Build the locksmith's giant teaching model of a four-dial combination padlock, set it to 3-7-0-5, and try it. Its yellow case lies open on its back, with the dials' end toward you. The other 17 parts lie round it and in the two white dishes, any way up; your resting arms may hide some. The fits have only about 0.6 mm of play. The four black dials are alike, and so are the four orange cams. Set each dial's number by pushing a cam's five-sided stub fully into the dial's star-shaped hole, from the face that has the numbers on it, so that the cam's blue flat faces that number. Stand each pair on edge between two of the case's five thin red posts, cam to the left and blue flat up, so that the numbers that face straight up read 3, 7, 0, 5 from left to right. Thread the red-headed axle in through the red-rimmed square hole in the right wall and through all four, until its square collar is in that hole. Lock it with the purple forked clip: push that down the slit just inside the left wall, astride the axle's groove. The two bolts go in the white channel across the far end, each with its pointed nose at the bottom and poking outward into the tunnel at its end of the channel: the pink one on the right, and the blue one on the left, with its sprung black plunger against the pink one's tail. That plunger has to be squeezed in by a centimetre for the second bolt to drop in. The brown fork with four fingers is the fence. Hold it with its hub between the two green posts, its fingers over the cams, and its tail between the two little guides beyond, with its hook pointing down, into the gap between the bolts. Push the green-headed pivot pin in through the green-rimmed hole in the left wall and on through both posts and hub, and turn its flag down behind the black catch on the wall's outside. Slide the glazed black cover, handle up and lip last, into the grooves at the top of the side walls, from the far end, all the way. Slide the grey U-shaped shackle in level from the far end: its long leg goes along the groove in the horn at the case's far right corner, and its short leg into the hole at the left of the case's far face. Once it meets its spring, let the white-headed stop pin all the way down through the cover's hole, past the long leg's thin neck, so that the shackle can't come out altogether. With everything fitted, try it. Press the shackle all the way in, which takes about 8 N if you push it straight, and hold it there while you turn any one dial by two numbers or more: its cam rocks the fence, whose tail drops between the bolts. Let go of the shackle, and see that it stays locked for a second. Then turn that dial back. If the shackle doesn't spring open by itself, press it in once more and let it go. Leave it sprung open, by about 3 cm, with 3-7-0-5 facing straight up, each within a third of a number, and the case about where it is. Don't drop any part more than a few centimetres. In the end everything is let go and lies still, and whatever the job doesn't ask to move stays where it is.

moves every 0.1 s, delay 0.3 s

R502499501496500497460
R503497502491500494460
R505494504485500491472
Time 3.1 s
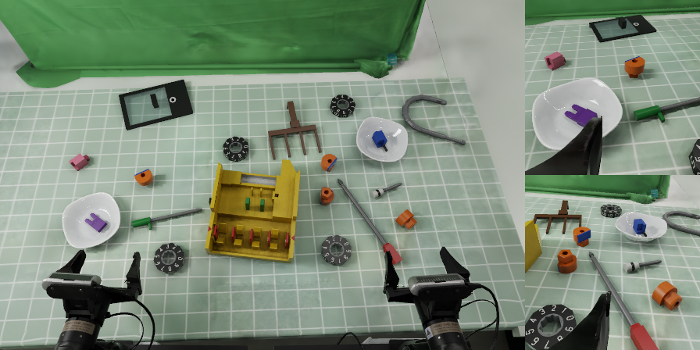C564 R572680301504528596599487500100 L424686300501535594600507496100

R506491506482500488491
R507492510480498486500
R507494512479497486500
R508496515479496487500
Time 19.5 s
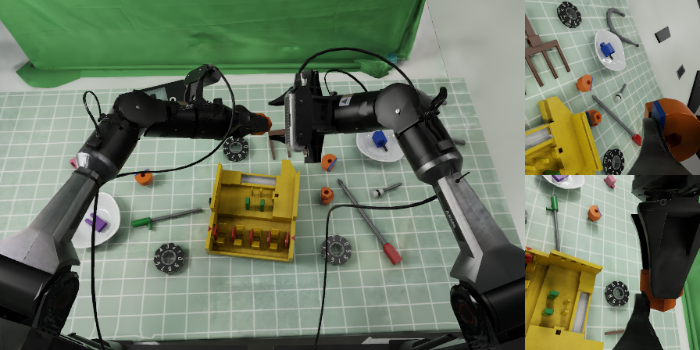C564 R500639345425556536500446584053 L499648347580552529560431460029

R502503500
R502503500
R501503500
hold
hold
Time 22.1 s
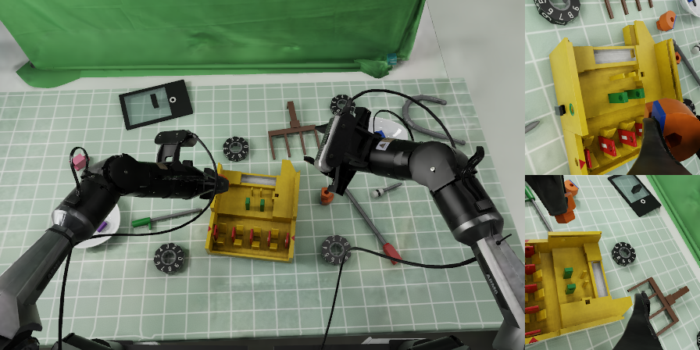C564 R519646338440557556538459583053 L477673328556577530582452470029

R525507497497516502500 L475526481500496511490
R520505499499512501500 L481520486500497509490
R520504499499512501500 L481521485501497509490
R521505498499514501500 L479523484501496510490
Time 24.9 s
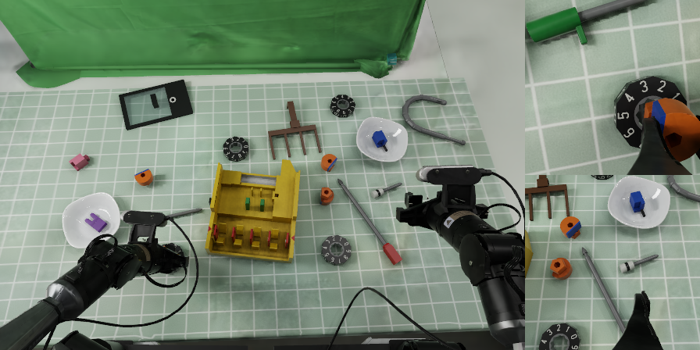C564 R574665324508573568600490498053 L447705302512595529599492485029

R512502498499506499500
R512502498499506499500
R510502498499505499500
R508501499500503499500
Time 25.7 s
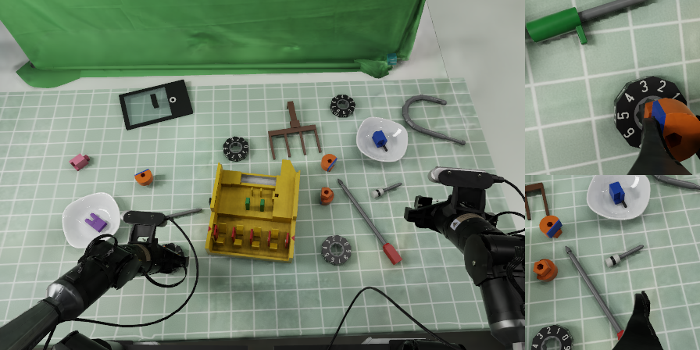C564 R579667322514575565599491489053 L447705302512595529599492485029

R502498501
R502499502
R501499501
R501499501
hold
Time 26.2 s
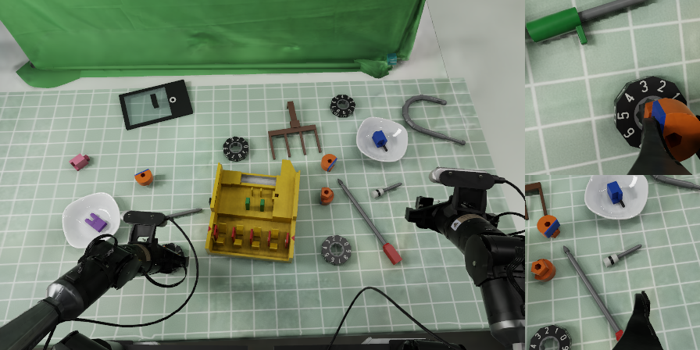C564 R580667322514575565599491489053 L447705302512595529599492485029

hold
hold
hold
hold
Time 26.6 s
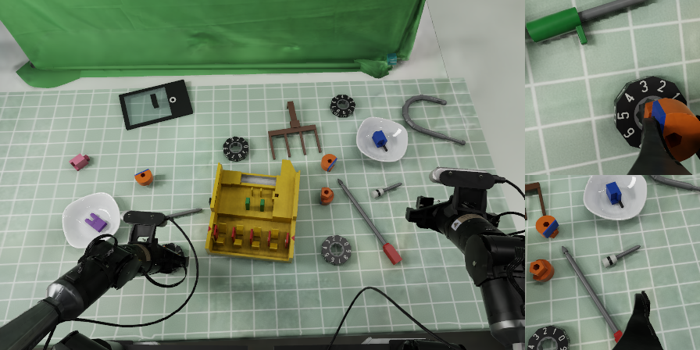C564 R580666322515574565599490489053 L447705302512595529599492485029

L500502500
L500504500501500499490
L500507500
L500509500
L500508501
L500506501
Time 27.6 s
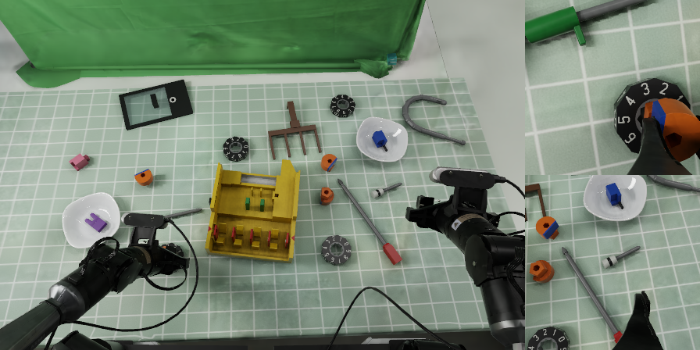C564 R580666322515574566599490489053 L447707302513594532598491485029

L497503494
L498502495
L497501494
L496501493
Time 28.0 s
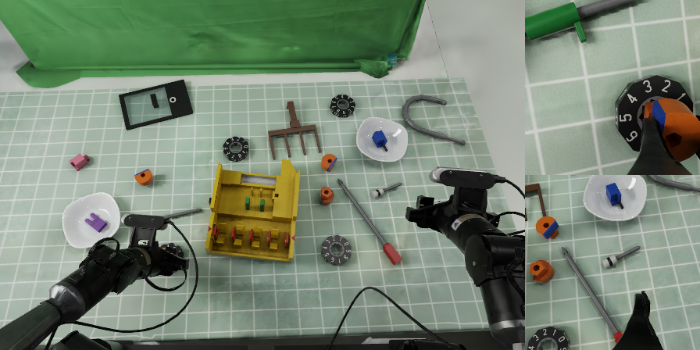C564 R580666322515574566599490489053 L447708301513594531598491485029

L497500494
L498500496
L498500497
L499500497
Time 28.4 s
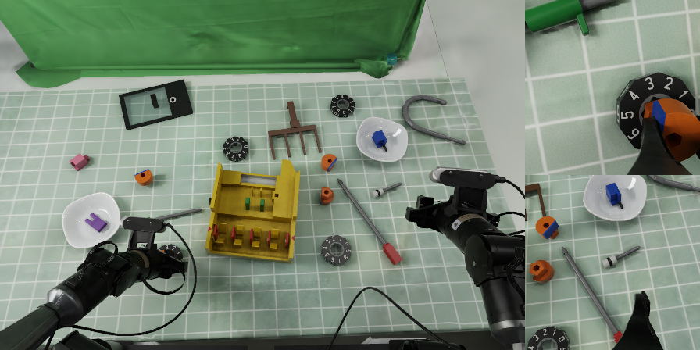C564 R580666322515574566599490489053 L446708300513594531598491485029

L499500497
L499500498
L499501498
L499501498
hold
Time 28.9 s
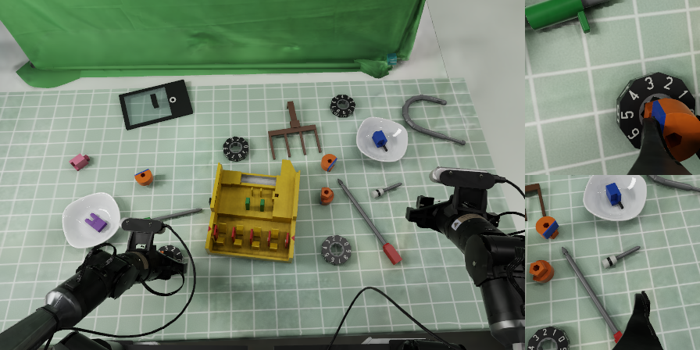C564 R580666322515574566599490489053 L446708299513594531598491485029

hold
hold
L499502498498500501490
L499504497
L499505498494500502490
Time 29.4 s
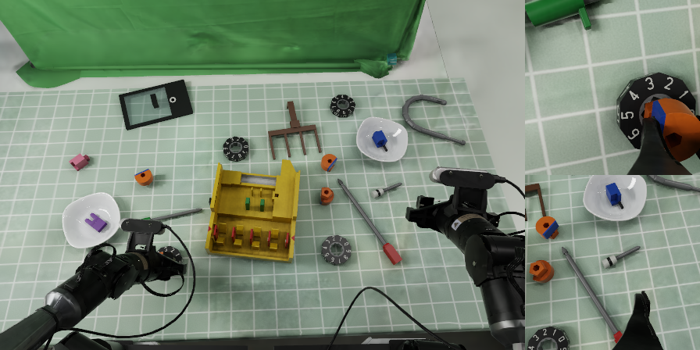C564 R580666322515574566599490489053 L446708299513594530598491485029

L500505500492500503490
L500505501490500504490
L501505502489500505490
L500506501488500505490
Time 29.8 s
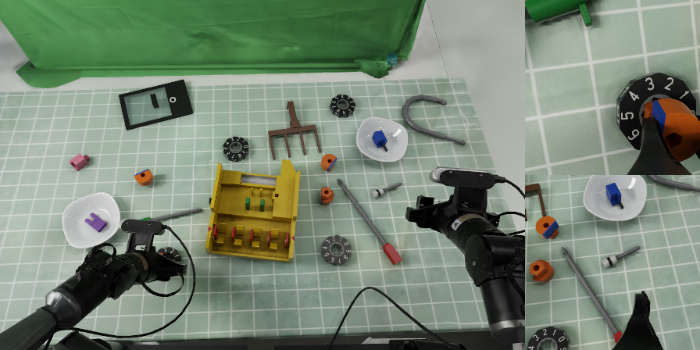C564 R580666322515574566599490489053 L446708299512595529598492485029

L500507501487499505490
L500508501487500505490
L500500500500500500490
L500500500500500500490
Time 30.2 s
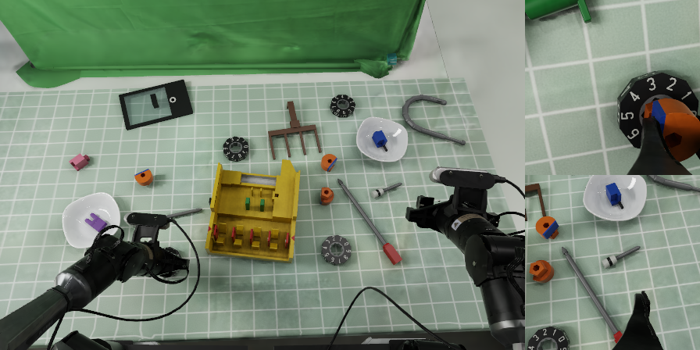C564 R580666322515574566599490489053 L446708299507598517599495485029

L500502499
L499502500
L499502500
L500504501
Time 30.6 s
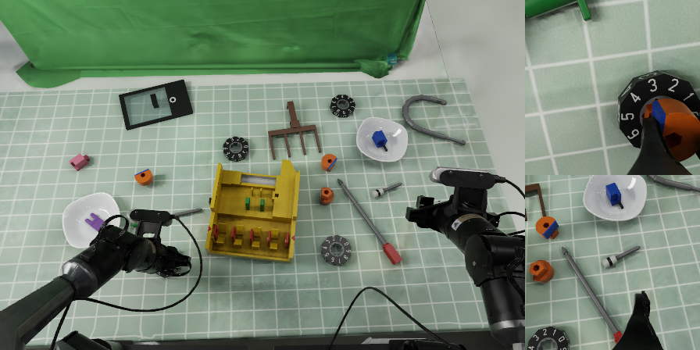C564 R580666322515574566599490489053 L446709299506599514599496485029

L500507502
L500509502
L500511501
L500512501
L500514501
L500513501
L500500500
hold
L500502500
L499503499
L500498501500500500490
L500492502
L501489505505500498490
L503485509510500496490
L505486513515500494490
L504490513517500493490
L504494510513500495490
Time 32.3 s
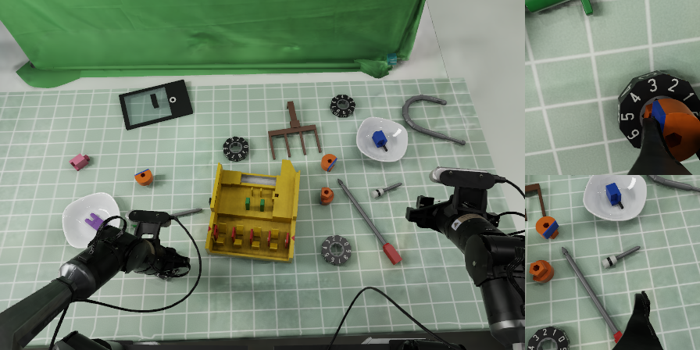C564 R580666322515574566599490489053 L446707299507598516599495485029

L503495508508500497490
L503496507505500499490
L502496506504501499490
L502497506503501499490
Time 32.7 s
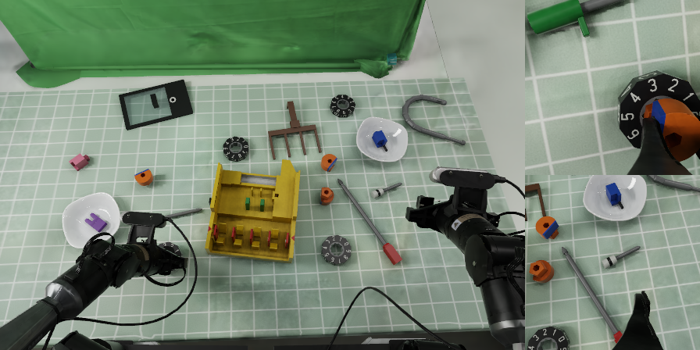C564 R580666322515574566599490489053 L446705301512595528599492485029

L502497506503501499490
L502497505
L501498503
L501499502
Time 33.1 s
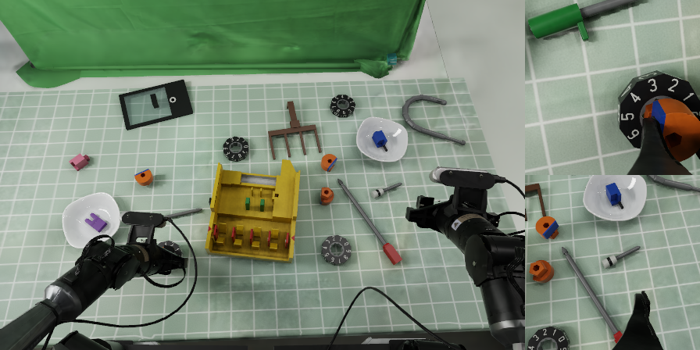C564 R580666322515574566599490489053 L447705301513595529598492484029

hold
hold
hold
hold
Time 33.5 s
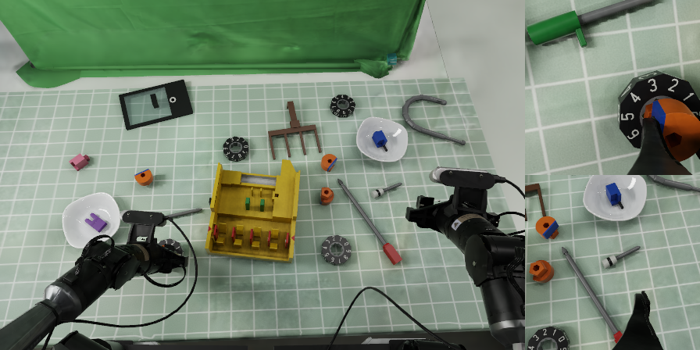C564 R580666322515574566599490489053 L447705302513594530598491484029

L499500502
L499501503
L498501503
L498502504
L499502504499501500490
L499503504
L500502504
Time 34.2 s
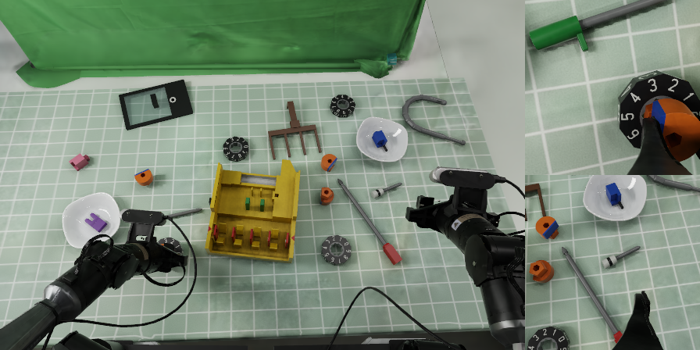C564 R580666322515574566599490489053 L446704303513594531598492483029

L500502505499501500490
L501503504
L501505503
L501505502
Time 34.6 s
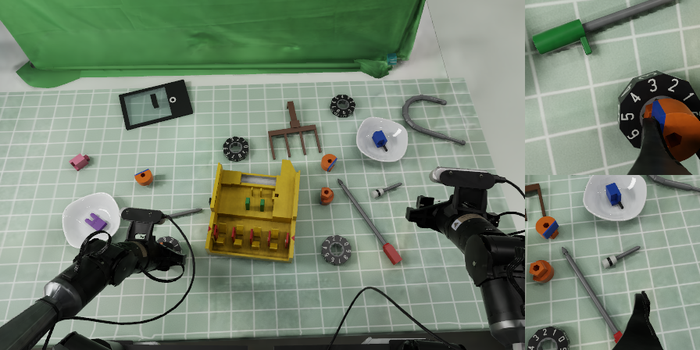C564 R580666322515574566599490489053 L446705304513594531598492482029

L501504501
L500506500
L500509499
L500510499
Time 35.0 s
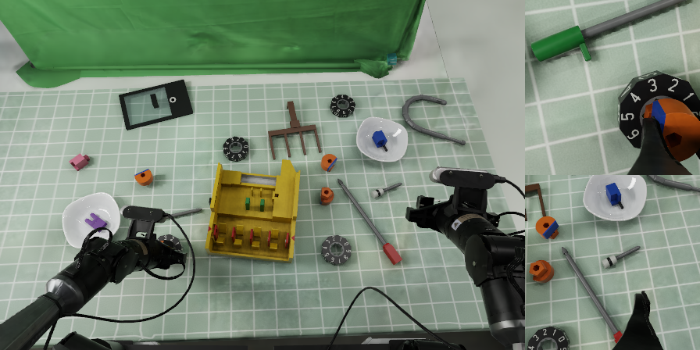C564 R580666322515574566599490489053 L446705305514594531598492481029

L499509498
L499507497
L499505496
L499505495
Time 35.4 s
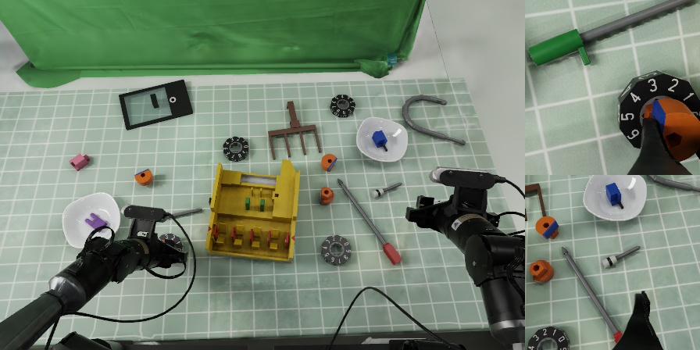C564 R580666322515574566599490489053 L446707305514594532598492481029

L497505493
L496505490
L496504489
L496503490
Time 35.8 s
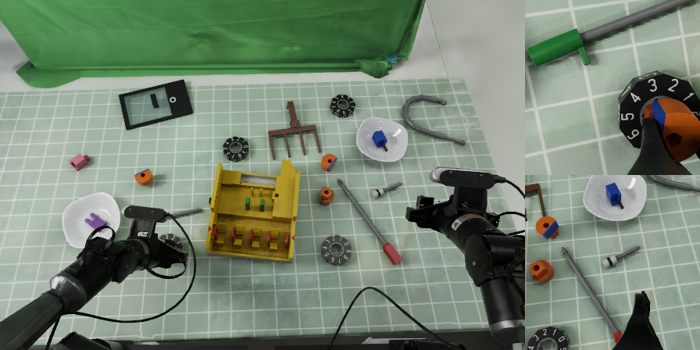C564 R580666322515574566599490489053 L446707305514594532598492481029

L497502492
L498503494
L498502495
L499502496
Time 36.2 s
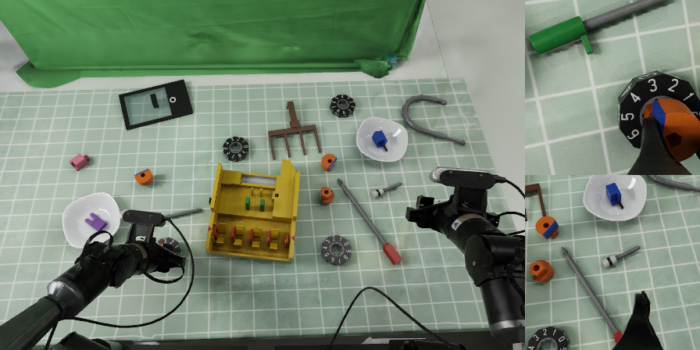C564 R580666322515574566599490489053 L445708303514594531598492481029

L499502496
L499503495
L499503496
L499502497
L499502497
L499502497
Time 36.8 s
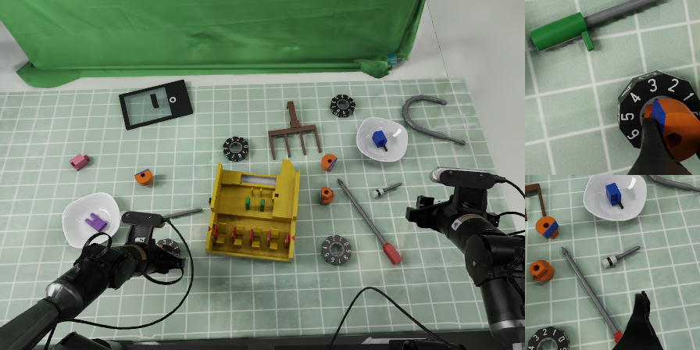C564 R580666322515574566599490489053 L445708303514594531598492481029

L499502497
L499502497
L499501498
L499501498
L499501498
hold
L499503498498500500490
L498505497497500501490
L499506497495500503490
L499507498492501504490
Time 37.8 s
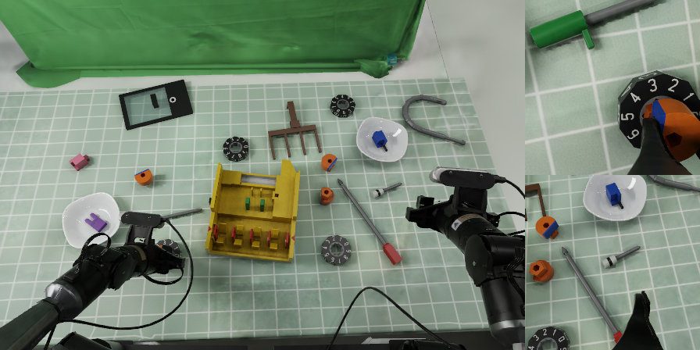C564 R580666322515574566599490489053 L445708302514594531598491482029

L499506499489500505490
L500507499488501506490
L500507499489501506490
L499507499489500506490
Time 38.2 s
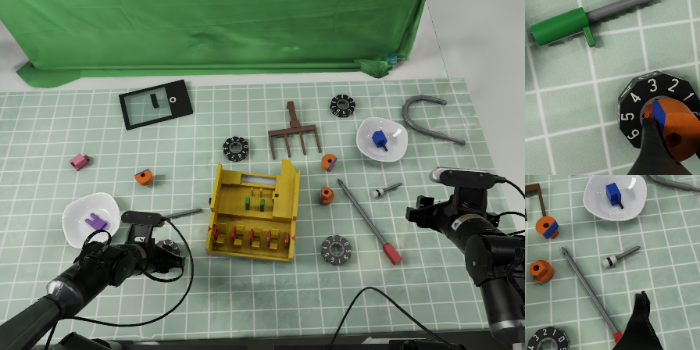C564 R580666322515574566599490489053 L445708302513595528598492483029

L499507498489500506490
L499508498489501506490
L499509497489501506490
L499509497489501506490
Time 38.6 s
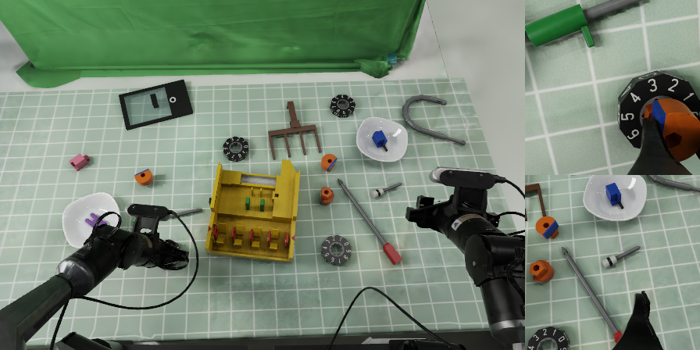C564 R580666322515574566599490489053 L445709303508598517598495483029

L499509497489501506490
L499509497489500506490
L498509497491500505490
L498508496494501504490
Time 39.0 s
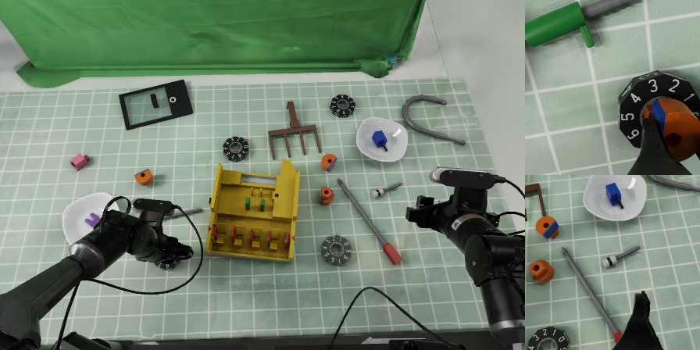C564 R580666322515574566599490489053 L446709304504600508599497483029

L500503501
L500503501
L500503501
L500503501
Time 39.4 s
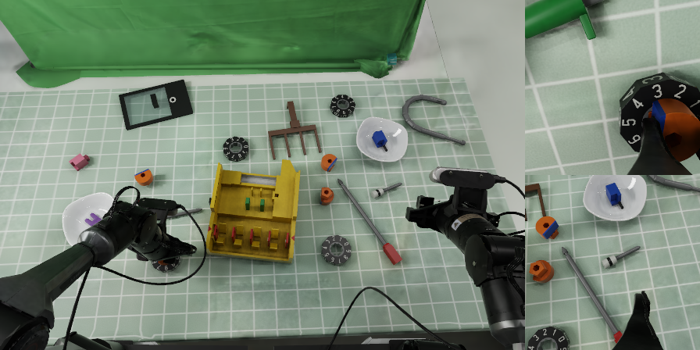C564 R580666322515574566599490489053 L445711302501600501599499484029

L500503501
L500503501
L500503501
L500501502500500500490
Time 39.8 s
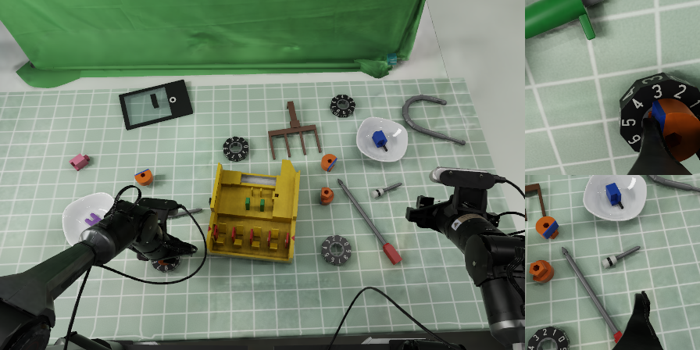C564 R580666322515574566599490489053 L445711302500600500599500483029

L501499503501499500490
L501499503501499500516
L500500503501500500516
L500500503501500500514
L501500503
L501500503
L501500503
L501500503
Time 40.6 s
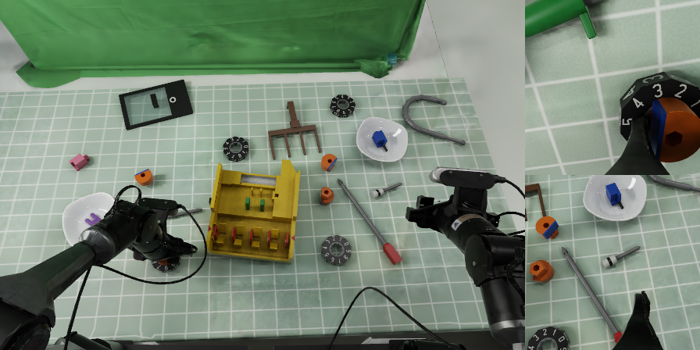C564 R580666322515574566599490489053 L445711302500600499599500484044

L501494503
L501488502
L500479502
L501471503
L501476504
L501485504
L501492504
L501494504
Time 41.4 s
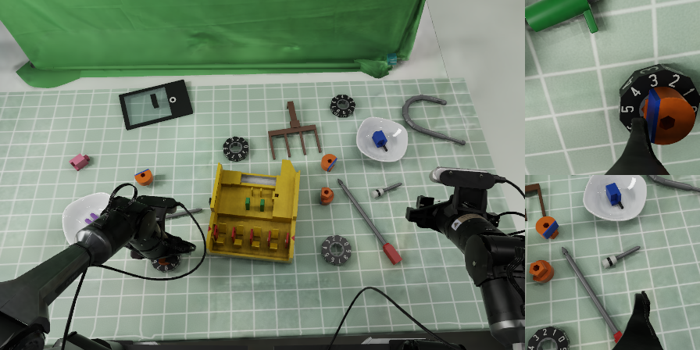C564 R580666322515574566599490489053 L445705302500600499599500484044

L501494504
L501493504
L501495504
L501497503
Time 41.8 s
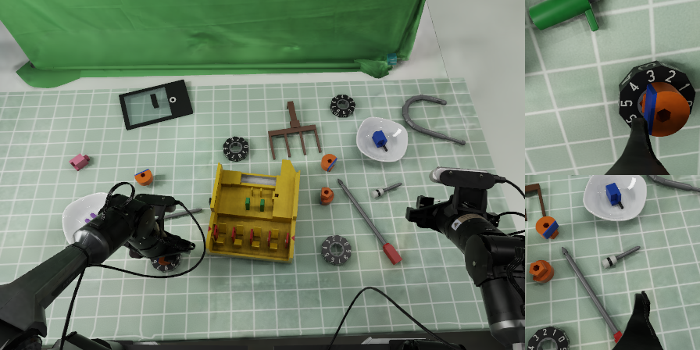C564 R580666322515574566599490489053 L445705302500600498599500484044

L500499501
hold
hold
hold
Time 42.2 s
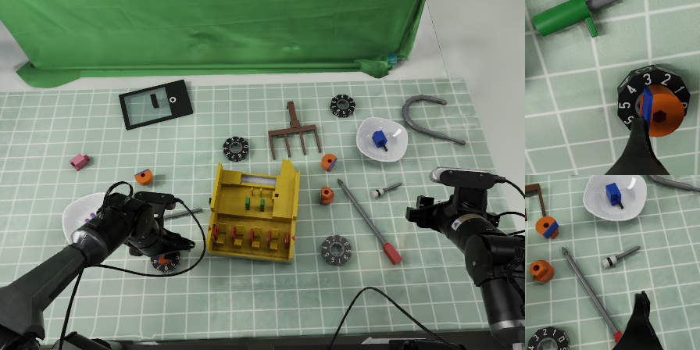C564 R580666322515574566599490489053 L445703303500600500599500484044

hold
L500500500498504501537
L500501500497509502537
L500501500496515503522
L500502500494519503500
L500502500493522504500
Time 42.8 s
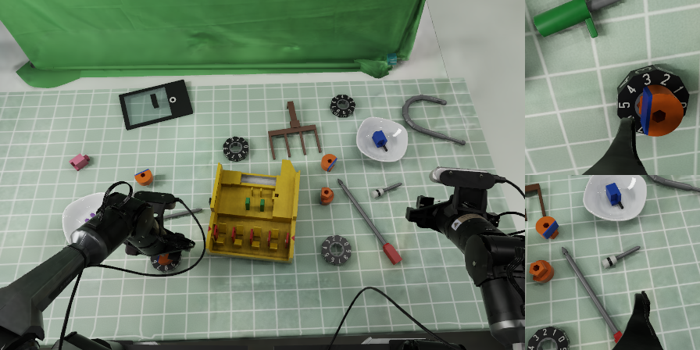C564 R580666322515574566599490489053 L445703303500600500598500482078

L501502500493523504500
L500503499493523504500
L500503499493523504500
L501503499493523504500
